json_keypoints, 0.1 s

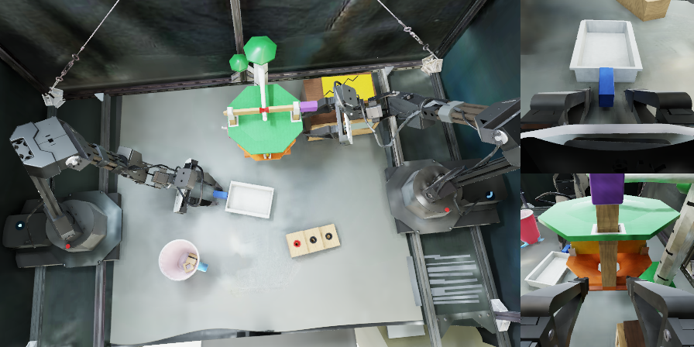R 195 -154 150, 2 93 -36, 100 -3 -2, 41. L 63 105 14, -25 -85 -47, -96 27 3, 38. Camera -184 -12 1019, 28 -1 -96, -9 -100 -1
{"right": {"points": [192.2, -265.5, 193.4, 164.2, -152.7, 150.4, 225.4, -154.8, 149.0]}, "left": {"points": [93.0, 206.6, 69.9, 34.9, 112.6, 14.8, 90.4, 97.0, 13.2]}}

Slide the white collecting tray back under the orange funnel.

{"right": {"points": [193.5, -262.8, 199.5, 165.5, -149.0, 159.1, 227.6, -151.0, 158.4]}, "left": {"points": [94.2, 203.6, 71.2, 35.9, 109.4, 16.5, 92.0, 93.3, 15.6]}}
